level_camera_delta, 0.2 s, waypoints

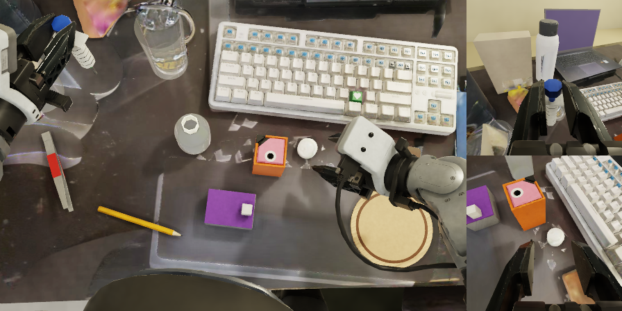R 128 672 159, -66 65 37, 49 0 87, 41. L -180 480 249, 38 21 90, 93 -7 -37, 19. Camera 729, 0 97 23, 100 0 0

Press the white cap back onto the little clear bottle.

R512507501498504497501 L454504510501487503481
